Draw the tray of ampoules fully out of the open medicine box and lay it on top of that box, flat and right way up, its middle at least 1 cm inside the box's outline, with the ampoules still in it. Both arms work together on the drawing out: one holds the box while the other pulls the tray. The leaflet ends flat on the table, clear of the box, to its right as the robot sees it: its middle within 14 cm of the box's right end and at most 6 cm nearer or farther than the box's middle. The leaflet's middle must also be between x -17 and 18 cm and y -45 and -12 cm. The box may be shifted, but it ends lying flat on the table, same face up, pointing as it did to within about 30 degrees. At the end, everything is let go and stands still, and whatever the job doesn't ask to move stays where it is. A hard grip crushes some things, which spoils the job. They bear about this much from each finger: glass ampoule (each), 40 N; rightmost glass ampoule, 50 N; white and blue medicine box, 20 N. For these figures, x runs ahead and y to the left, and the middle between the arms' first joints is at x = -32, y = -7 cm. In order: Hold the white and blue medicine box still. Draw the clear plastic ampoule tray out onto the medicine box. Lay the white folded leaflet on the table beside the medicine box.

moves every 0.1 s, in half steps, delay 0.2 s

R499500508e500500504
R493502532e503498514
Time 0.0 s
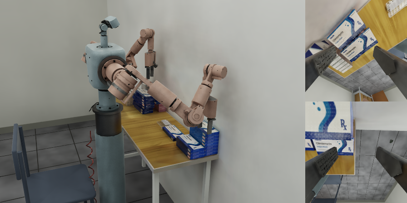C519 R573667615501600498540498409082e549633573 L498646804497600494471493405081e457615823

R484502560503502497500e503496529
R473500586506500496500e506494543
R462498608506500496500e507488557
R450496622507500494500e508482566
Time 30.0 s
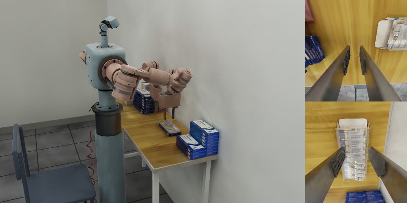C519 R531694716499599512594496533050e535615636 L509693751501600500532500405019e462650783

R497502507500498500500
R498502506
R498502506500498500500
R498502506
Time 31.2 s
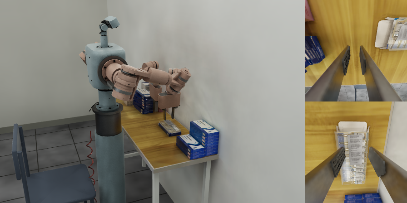C519 R531695718499599512594496535050e533614638 L509693751501600500532500405019e462650783

R500504500
R500504500
R500504500
hold
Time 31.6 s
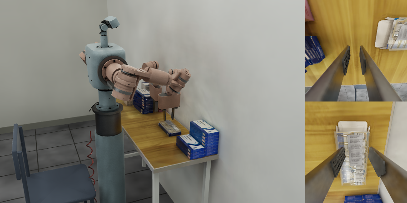C519 R531696718499599512594496535050e533615638 L509693751501600500532500405019e462650783

hold
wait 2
R495508502501498498500
R492514503501496498500
R496510500
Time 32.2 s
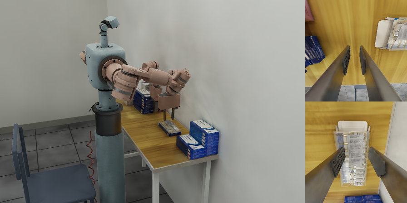C519 R531697719500599512593496535050e533615638 L509693751501600500532500405019e462650783

R497510501
R500514500
R500512500
R500510500
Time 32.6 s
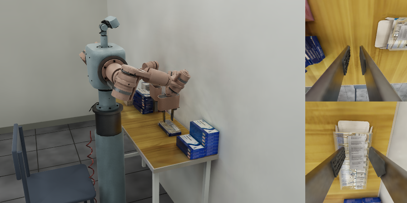C519 R530700719500599513593495537050e532617638 L509693751501600500532500405019e462650783

R500506500500500500481
R498502499500500500481
R498500499500500500491
hold
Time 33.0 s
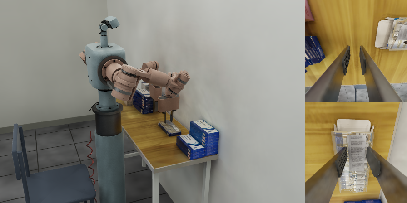C519 R530701719500599513593495537035e532617638 L509693751501600500532500405019e462650783

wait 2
R500488500500500500506
R500476500
R500480500
R502480501
